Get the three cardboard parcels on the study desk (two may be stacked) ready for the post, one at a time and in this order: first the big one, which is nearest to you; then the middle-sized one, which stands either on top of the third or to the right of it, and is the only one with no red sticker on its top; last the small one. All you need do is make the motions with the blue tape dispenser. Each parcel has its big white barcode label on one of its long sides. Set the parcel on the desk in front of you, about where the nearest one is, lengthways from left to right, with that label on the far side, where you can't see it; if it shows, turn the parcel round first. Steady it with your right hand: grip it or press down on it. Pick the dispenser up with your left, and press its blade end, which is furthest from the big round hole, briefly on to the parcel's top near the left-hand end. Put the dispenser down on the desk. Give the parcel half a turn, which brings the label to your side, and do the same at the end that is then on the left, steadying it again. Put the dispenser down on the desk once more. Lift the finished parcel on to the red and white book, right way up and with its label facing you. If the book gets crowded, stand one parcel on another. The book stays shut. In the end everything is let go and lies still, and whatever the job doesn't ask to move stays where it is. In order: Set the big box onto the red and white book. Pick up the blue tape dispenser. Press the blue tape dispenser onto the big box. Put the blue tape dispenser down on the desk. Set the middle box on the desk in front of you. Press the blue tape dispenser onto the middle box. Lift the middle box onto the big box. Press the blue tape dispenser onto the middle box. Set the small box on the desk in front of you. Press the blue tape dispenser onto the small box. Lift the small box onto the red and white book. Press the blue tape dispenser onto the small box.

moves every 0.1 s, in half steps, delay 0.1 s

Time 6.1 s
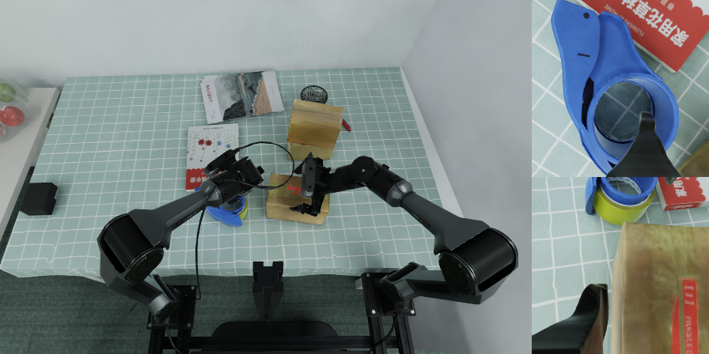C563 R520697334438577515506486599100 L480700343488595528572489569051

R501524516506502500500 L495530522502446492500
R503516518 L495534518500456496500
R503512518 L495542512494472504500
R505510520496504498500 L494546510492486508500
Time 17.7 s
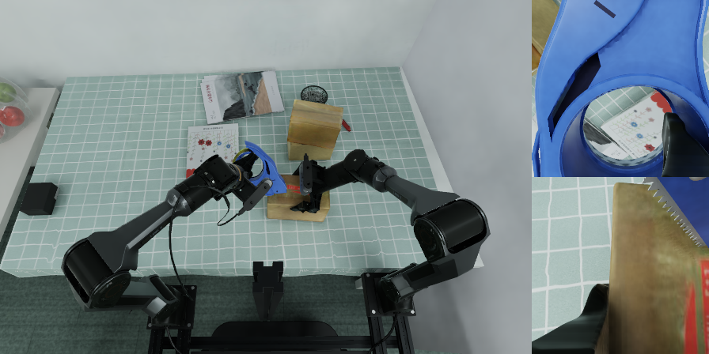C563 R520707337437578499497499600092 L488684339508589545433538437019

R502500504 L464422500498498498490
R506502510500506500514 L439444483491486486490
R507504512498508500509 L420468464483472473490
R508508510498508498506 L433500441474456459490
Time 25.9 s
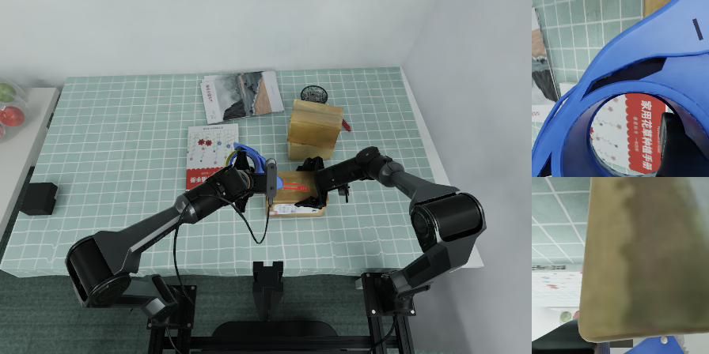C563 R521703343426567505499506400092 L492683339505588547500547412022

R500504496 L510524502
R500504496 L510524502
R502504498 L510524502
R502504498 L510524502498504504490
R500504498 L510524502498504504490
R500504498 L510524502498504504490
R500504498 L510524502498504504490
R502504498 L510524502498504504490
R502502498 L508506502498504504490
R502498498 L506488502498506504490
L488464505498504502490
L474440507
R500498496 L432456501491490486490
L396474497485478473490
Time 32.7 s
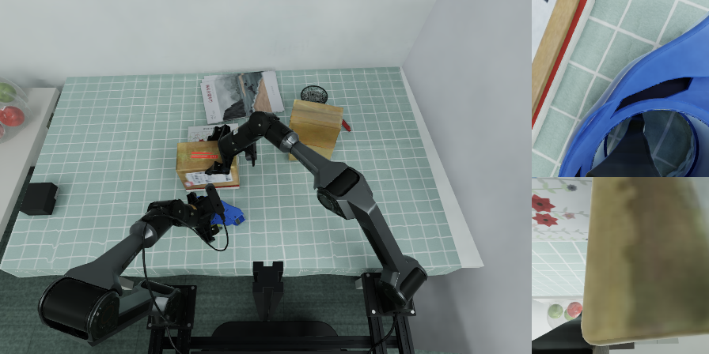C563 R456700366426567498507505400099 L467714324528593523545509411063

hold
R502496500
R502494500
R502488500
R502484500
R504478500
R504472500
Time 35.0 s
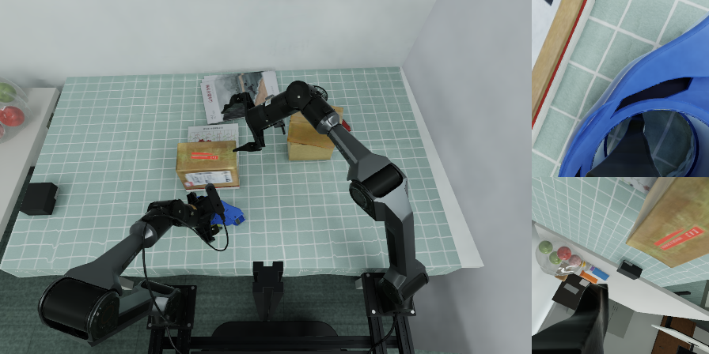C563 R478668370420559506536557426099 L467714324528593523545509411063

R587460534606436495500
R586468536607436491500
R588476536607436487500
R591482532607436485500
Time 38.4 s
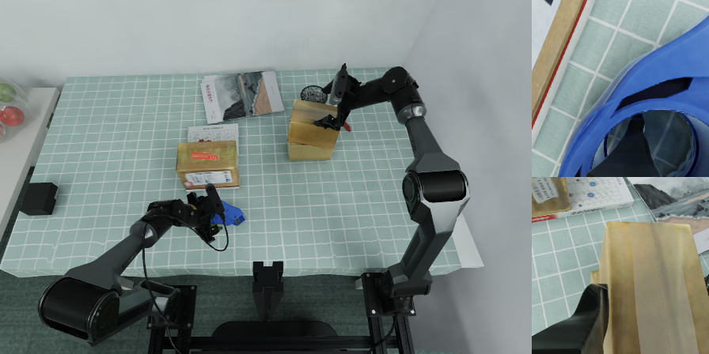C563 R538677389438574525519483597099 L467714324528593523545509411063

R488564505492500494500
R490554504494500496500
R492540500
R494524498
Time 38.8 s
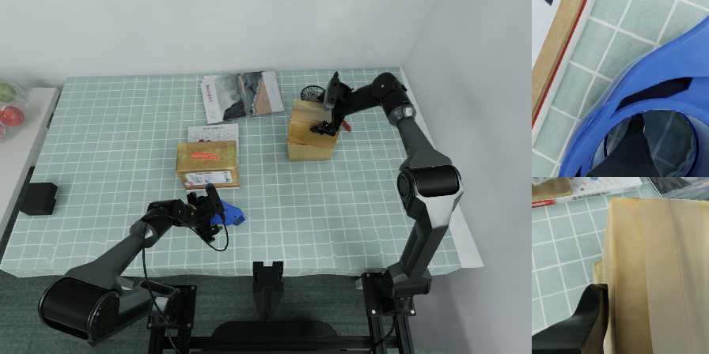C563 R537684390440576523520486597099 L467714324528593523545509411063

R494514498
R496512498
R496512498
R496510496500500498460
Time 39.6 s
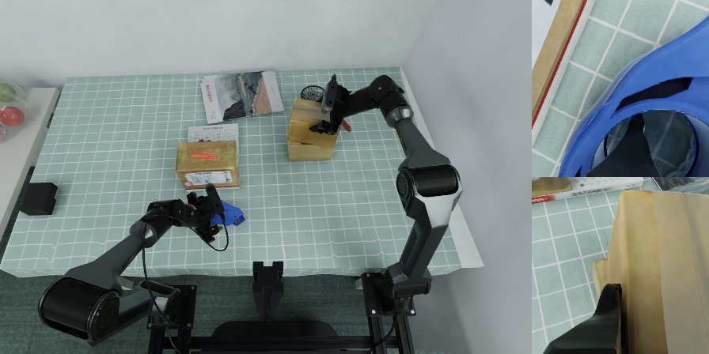C563 R537685390440576524519485597081 L467714324528593523545509411063

R500504498498500500477
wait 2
R500488498498504502490
R500476496498508504490
R497440480498518508490
R494406462498528510490
R483404423500532510490
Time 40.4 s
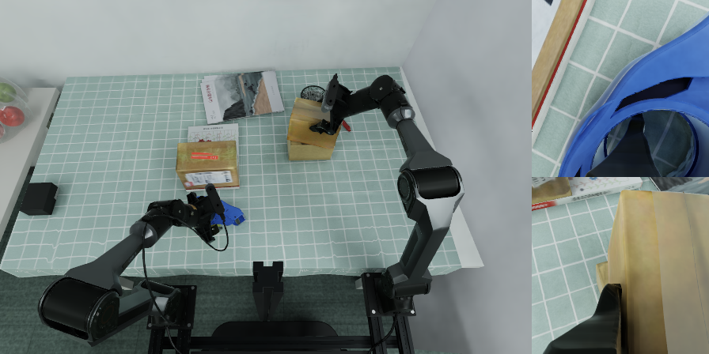C563 R536681387440576526527489596081 L467714324528593523545509411063

R473418393500534508490
R460466372500524504490
R452502370500516502490
R453542380502500498490 L500500498500502500500
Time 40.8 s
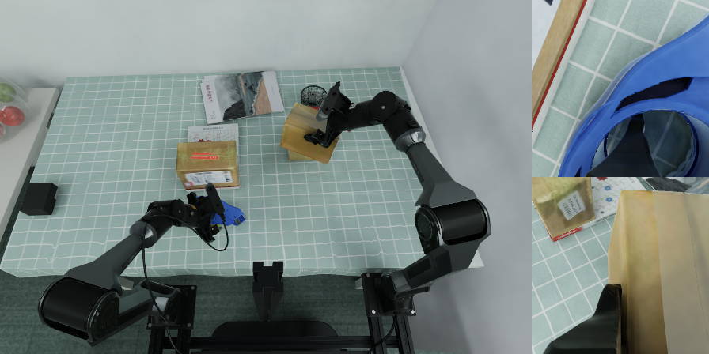C563 R529674366443576532540492591081 L467714324528593523545509411063

R455566390506488496490 L500500496500504500500
R458586404508470496490 L496504490500512500500
R462596414510456496490 L493506486500518500500
R467594434510448498490 L491508480500524500500
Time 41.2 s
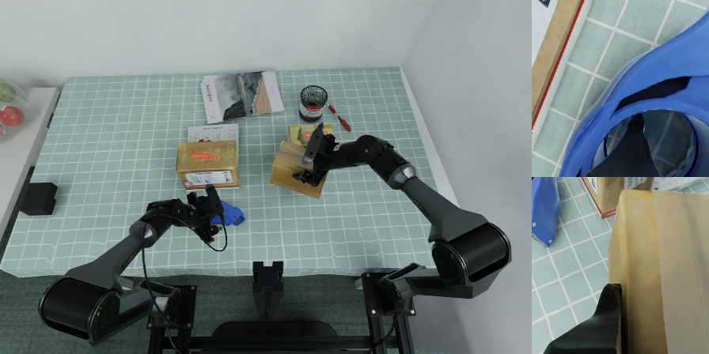C563 R522693345441578521523491597081 L466715324530593522539509408063

R472590453510446500490 L491510474500528500500
R479572477506458502490 L491510474500528500500
R486556491506472504490 L491508474500528500500
R490534500504488504490 L493506480500520500500
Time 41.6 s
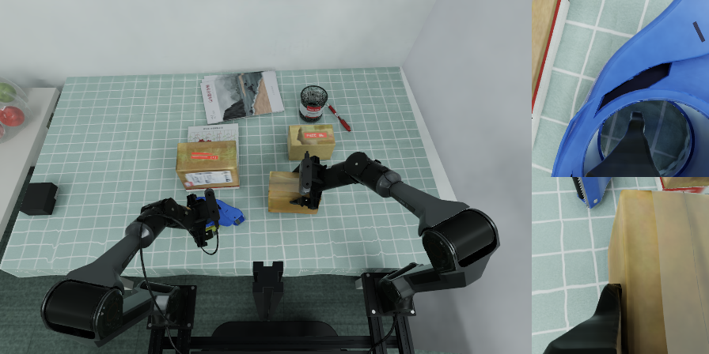C563 R520706339438578508499489599081 L465716320533593517525509404063

R496524506504496504490 L497504484500514500500
R498514508 L499504488498506500500
R498512508 L498502490
R500510506 L498502492
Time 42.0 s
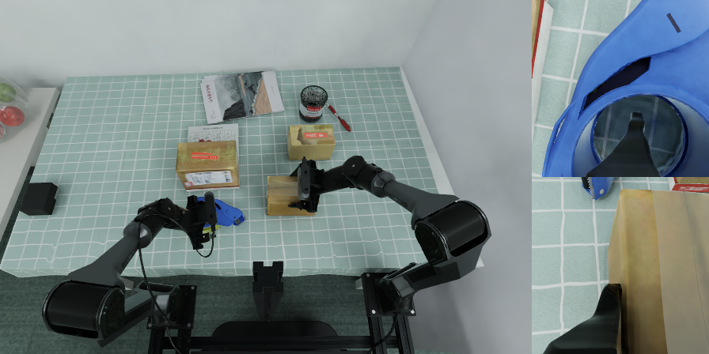C563 R519709340437577509498487599081 L465716319534593516520510403063

R502508504 L500502492
R502508504 L500502494500500500460
R504508502 L500502494500500500460
R504508502 L498500496500500500460
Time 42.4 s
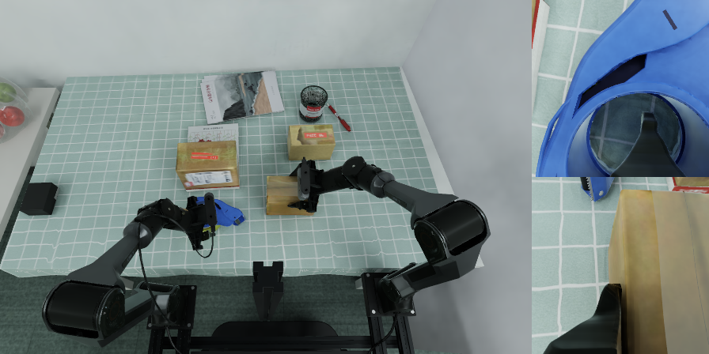C563 R519709340437577510498486599081 L465717318534593515520509402029

R504508502 L500498500500500500479
R504508502 L500500500500500500489
R504506502 L500500500500500500489
R504506502 L500500500500500500489
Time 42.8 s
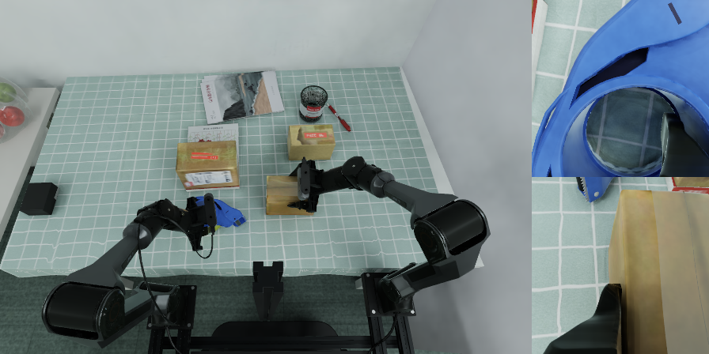C563 R519709340436576510498486599081 L465716318534593515521509403020

R504506502
R504506502
R504506502
R502506500
R502506500
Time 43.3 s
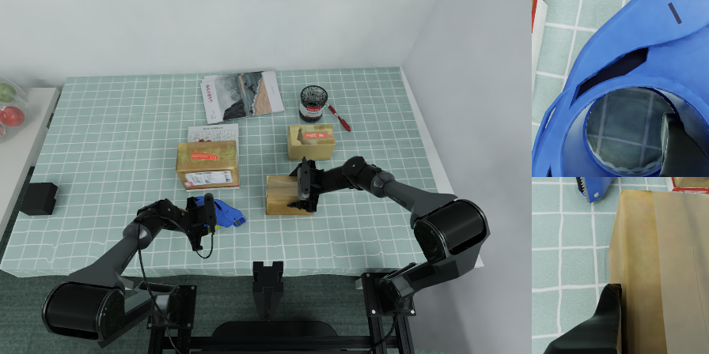C563 R519709340436576509498486599081 L465716318534593515521509403020

R502506500
R502506500
R502506500
R502506500
R502506500
R502504500 L500482502500500502490
R502504500 L500466502500500504490
R502502500 L502420504504502508490
L503380512507504512490
L513354525519514523490
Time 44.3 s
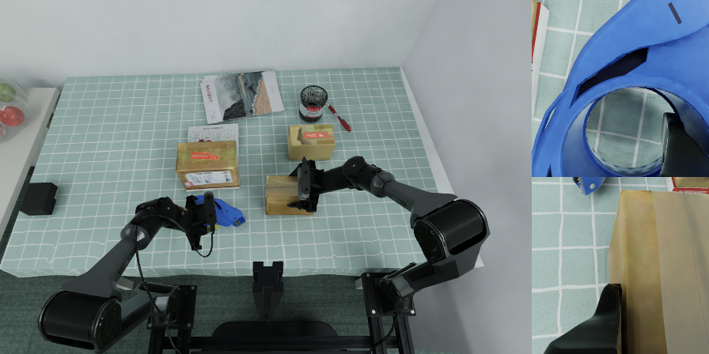C563 R519709340436576509498486599081 L466704318530594515518510402020

L521348533527522531490
L537366564536530540490
L552384592544534542490
L575416604540532538490
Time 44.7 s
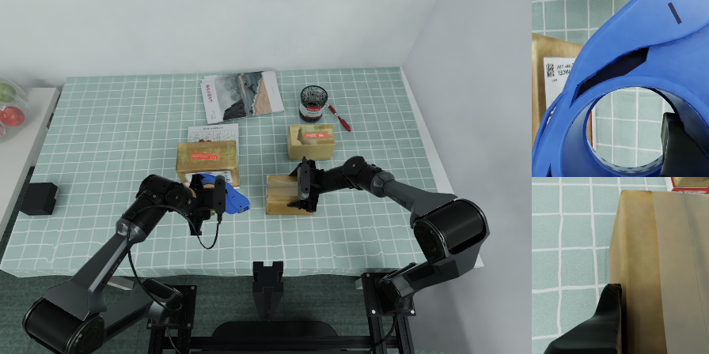C563 R519709340436576509499487599081 L471686325515596525498526403020

L593436602537530534490
L595462576525518521490
L590480552518510511490
L561506531512502503490
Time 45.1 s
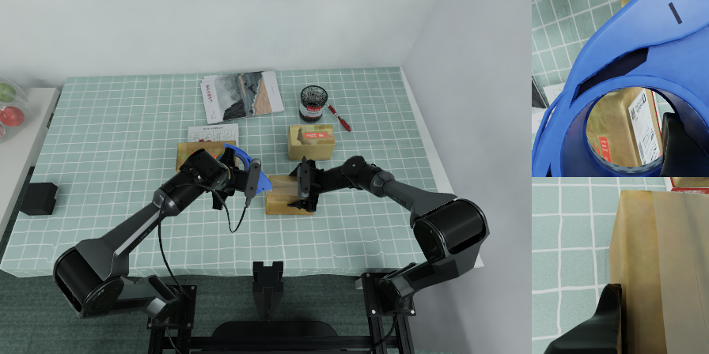C563 R519709341436576509499487599081 L486681337505593536480536409020

L539522520508500500490
L523530517508500496490
L517534515508500496490
L513522513508500496490
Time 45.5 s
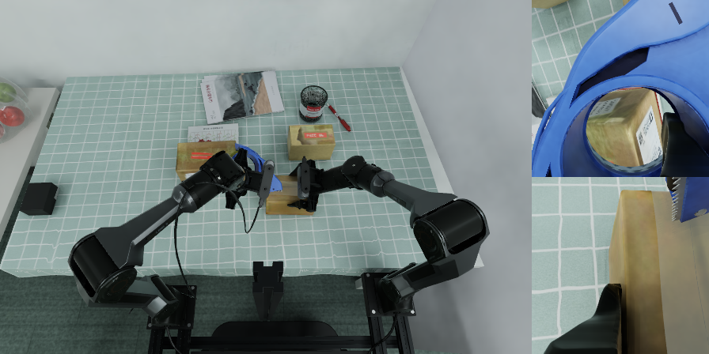C563 R519709341436576509499487599081 L490686338504593537481537409019

L512516511506502498490
L508512508
L506508506
L506508506
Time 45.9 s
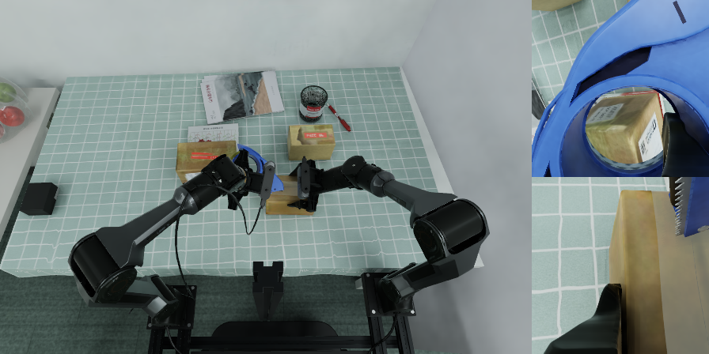C563 R519709341436576509499487599081 L490687338506592538482539410019

L504508506
L504506506
L504506506
L504506504
L502506504
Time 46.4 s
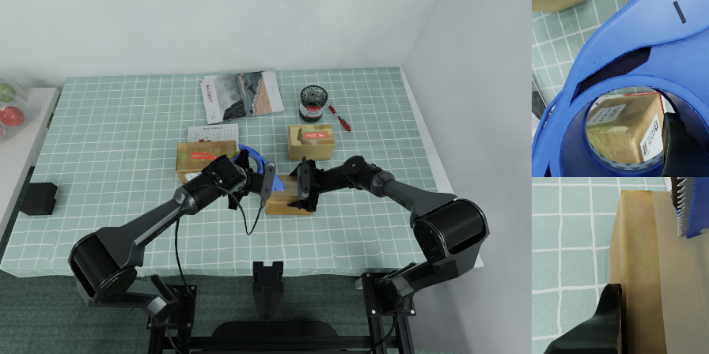C563 R519709340436576509499487599081 L491687339506592540481540410019

L502506502
L500506502
L500506500
L500504500
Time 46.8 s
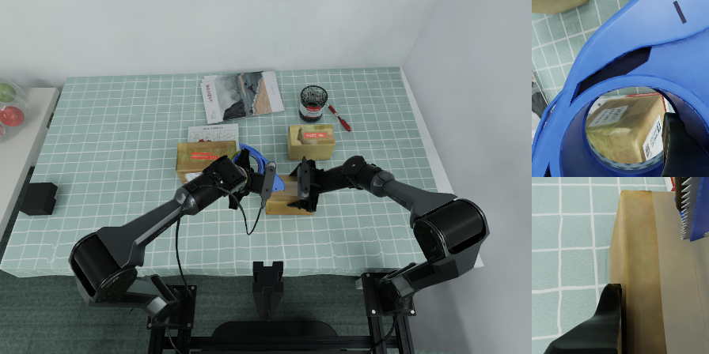C563 R519709340436576509499487599080 L491687339506591540481540411019

L500504500
L498504498
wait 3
L500508498
L500514498
L500514500
L500514498
L500512498
L500510496
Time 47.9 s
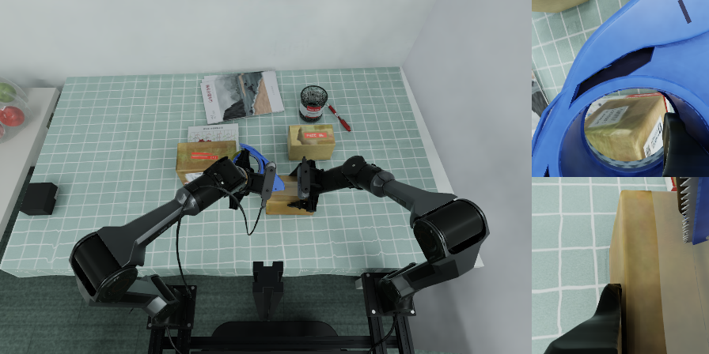C563 R519709340436576509499487599080 L491688340506591541481541411018

L500508496
L500508496
L500508496
L500506496
L500506496
L500506496
L500504498
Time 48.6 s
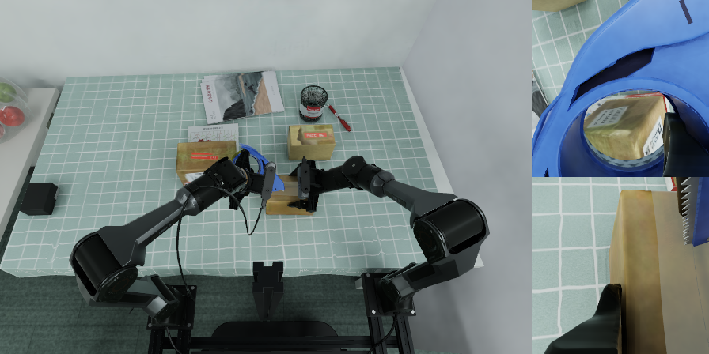C563 R519709340436576509499487599080 L491688340506591541481541411018

L500504498
hold
hold
hold
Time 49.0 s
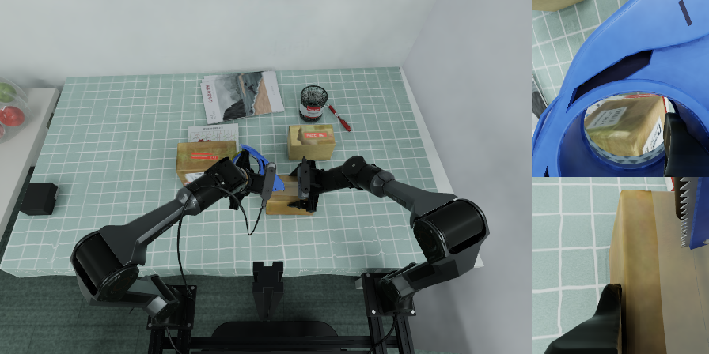C563 R519709340436576509499487599080 L491689340506591541481541411017

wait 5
L498482498
L496464498
L480440499
L462422502
R500500500500500500515 L422446504506496494490
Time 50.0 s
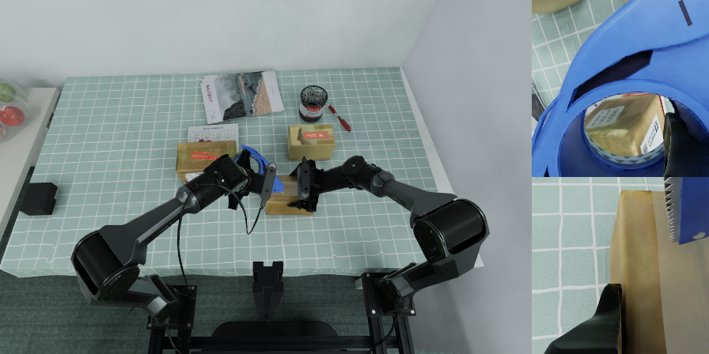C563 R519709340436576509499487599080 L489687338503593536476535410017

R500500500500500500515 L390468507513492487490
R494500500500500500511 L389484475519488483490
R478484505 L405488442521484483490
R462474506504500508500 L441488435509470472490
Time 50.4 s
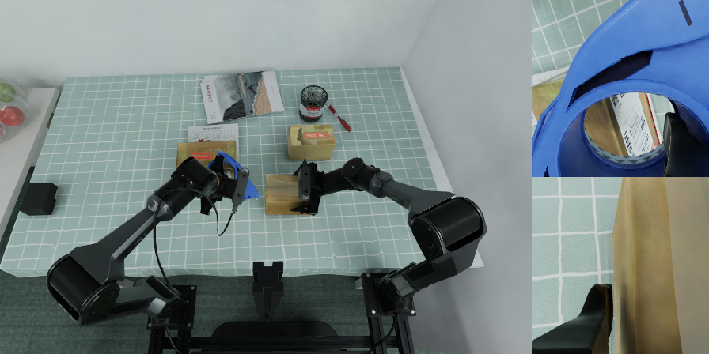C563 R521713340440579509500489599094 L470690330502594534478533408017

R450472508504500508500 L464490446498454460490
R454470508506498508500 L485494475484442447490
R460470508504498508500 L496500492477436441490
R470470507506498508500 L504518506478440447490
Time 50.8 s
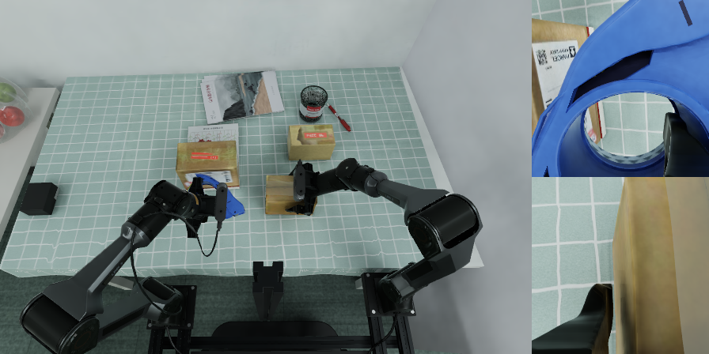C563 R517713340440579508500489599094 L464696320515597519513517402017

R474470507506498508500 L503538514482448459490
R476470507506498508500 L503556522493464480490
R478468505504498508500 L501562526502476494490
R478468505504498508500 L499546532510484502490
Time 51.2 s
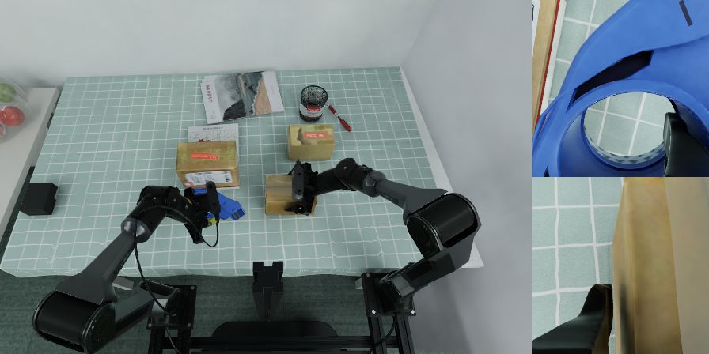C563 R517713340440579509500489599094 L464708318521597508528502404017

R478468505504498508500 L500528536512488505490
R480474503504498508500 L500512538514490503490
R486480499502498506500 L500504538516492501490
R492486500500512504493 L502498536516492497490
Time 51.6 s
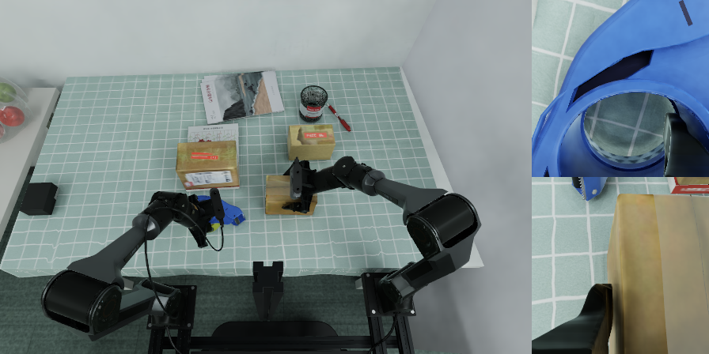C563 R515711341438578510500488599094 L464716318518598507530501405017

R496490502498524500493 L502494534516492497490
R504498510490556498500 L501490528514492497540
R513506515482580493500 L501488524512492497540
R521510515480580489500 L501484524510492496536
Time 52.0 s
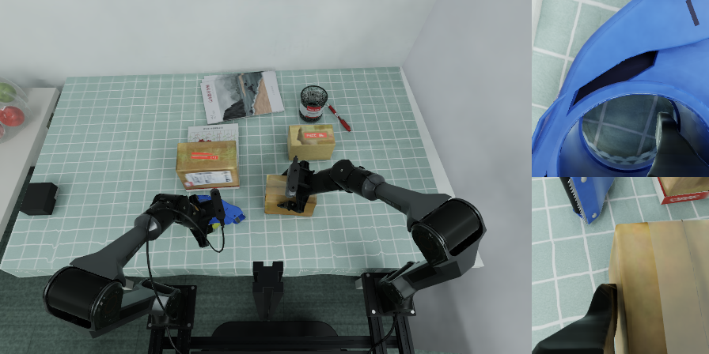C563 R513709341441579519521493597088 L464718319518598509530503405047

R519508515484572493500 L503480528512492497516
R519508513486566493500 L503478528512492497500
R515502517490560498500 L503478528512492497500
R513502515488562495500 L501478526510492496500
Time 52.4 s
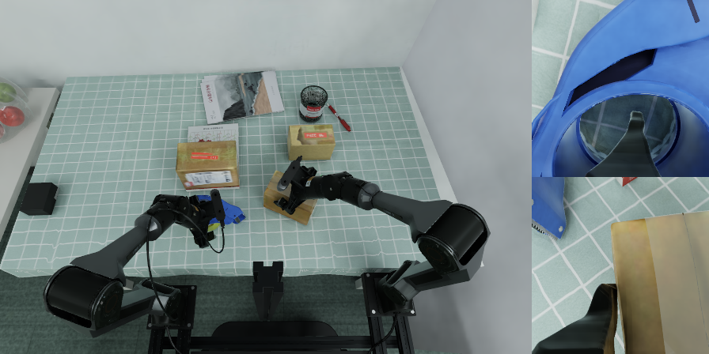C563 R515710341455584530555500583088 L464718320518598510531504405063

R511498517492556496500 L501480522510494498500
R515498517488572491500 L501486516508496498500
R519502517481586487500 L500492508
R525504515473600487500 L498496504
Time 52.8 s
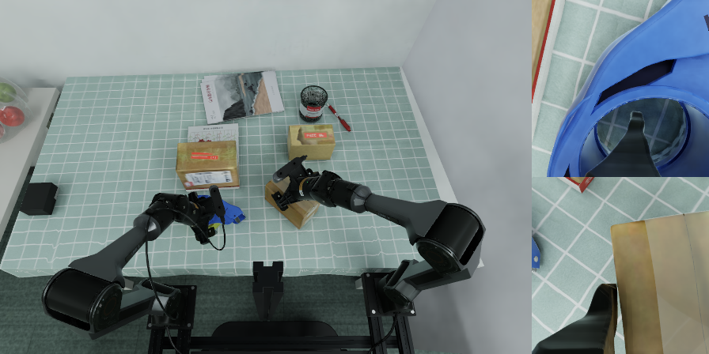C563 R516709343472589537583503556088 L464716322519597514534507406063

R530506511466604488500
R530508503464602490500
R528508497460602496500
R526510491458602502500
